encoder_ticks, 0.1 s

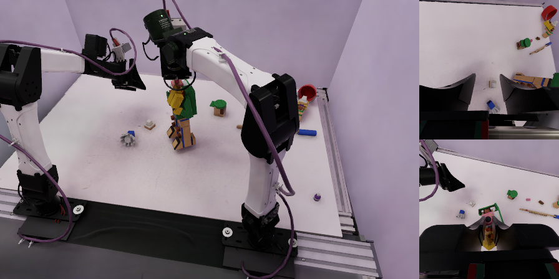R joints 51 95 99 -44 29 22, 335 -14 289, 80 22 -56, 26 -97 -1, 18. L joints -5 107 76 -8 31 -8, 477 184 132, 64 -55 -54, -37 -83 42, 61. Camera -346 -219 727, 70 11 -71, 15 -99 0
2626,3128,3174,1548,2375,2299,18,1994,3265,2911,1956,2398,1960,61

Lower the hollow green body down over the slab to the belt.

2658,3187,3279,1443,2562,2483,4,1960,3308,2985,1780,2252,1970,62
